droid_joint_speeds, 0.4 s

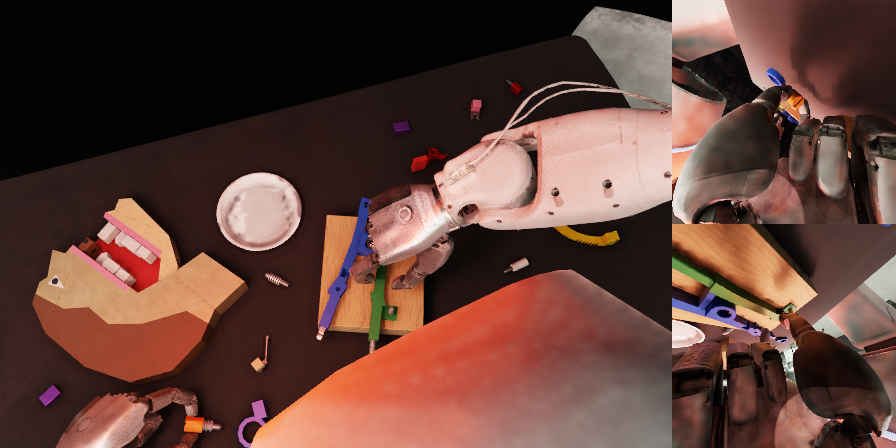R joints 98 -39 -41 94 -107 -21 21, 347 -73 83, -16 22 -96, -54 -83 -10, 25, tips -52 -76 196, -48 -108 197, -28 -77 96, -8 -81 89, 9 -88 81. L joints 53 -80 -9 94 -86 -20 35, 269 240 27, -20 -66 -72, 97 -22 -8, 17, tips -50 80 192, -49 106 193, -29 79 95, -10 81 92, 9 87 82. Camera 186 62 801, 34 -14 -93, -37 -93 0

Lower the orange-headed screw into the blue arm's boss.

[0.00, 0.00, 0.00, 0.00, 0.00, 0.00, 0.00, 0.70, 0.000, 0.000, 0.000, 0.000, 0.000, 0.000, 0.000, 0.000, 0.000, 0.000, 0.000, 0.000, 0.000, 0.000, 0.000, 0.04, -0.09, 0.02, 0.11, -0.01, 0.05, -0.03, 1.00, 0.000, 0.000, 0.000, 0.000, 0.000, 0.000, 0.000, 0.000, 0.000, 0.000, 0.000, 0.000, 0.000, 0.000, 0.000]
